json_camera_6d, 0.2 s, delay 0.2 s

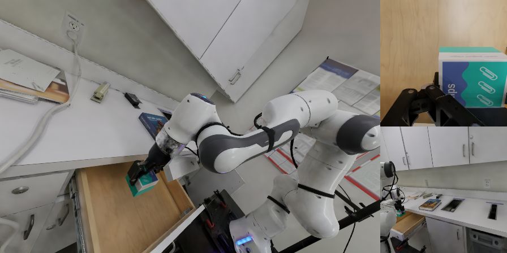R -167 183 414, -59 75 30, -53 -9 -84, 70. Camera 356, 60 -74 -29
{"arm": {"position": [-0.167, 0.183, 0.414], "rotation": [0.607, 0.655, -0.450, -0.532, -0.086, -0.842], "gripper": 0.070}}

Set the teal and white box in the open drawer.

{"arm": {"position": [-0.197, 0.268, 0.429], "rotation": [0.591, 0.661, -0.463, -0.536, -0.108, -0.838], "gripper": 0.030}}
